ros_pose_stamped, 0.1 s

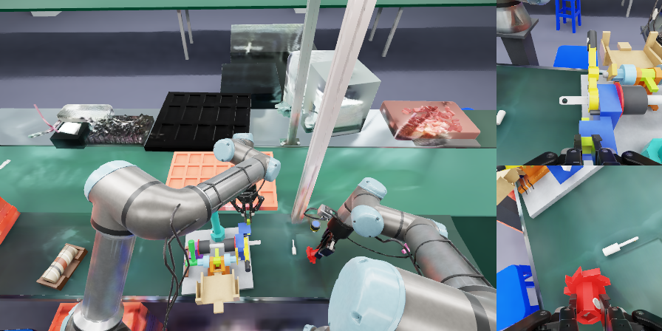R 364 -216 82, -26 37 -89, 88 -29 -37, 27. L 474 40 99, -67 -9 -73, -14 99 0, 14. Camera -59 10 974, 68 4 -73, 5 -100 0
right_pose: {position: {x: 0.3644, y: -0.2163, z: 0.0820}, orientation: {x: -0.804, y: -0.548, z: 0.000, w: 0.233}}
right_gripper: {position: 0.0272}
left_pose: {position: {x: 0.4740, y: 0.0398, z: 0.0989}, orientation: {x: 0.065, y: -0.929, z: 0.024, w: 0.364}}
left_gripper: {position: 0.0141}

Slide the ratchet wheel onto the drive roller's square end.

right_pose: {position: {x: 0.3691, y: -0.1946, z: 0.0851}, orientation: {x: -0.777, y: -0.568, z: -0.042, w: 0.266}}
right_gripper: {position: 0.0000}
left_pose: {position: {x: 0.4739, y: 0.0398, z: 0.0987}, orientation: {x: 0.065, y: -0.929, z: 0.023, w: 0.364}}
left_gripper: {position: 0.0000}
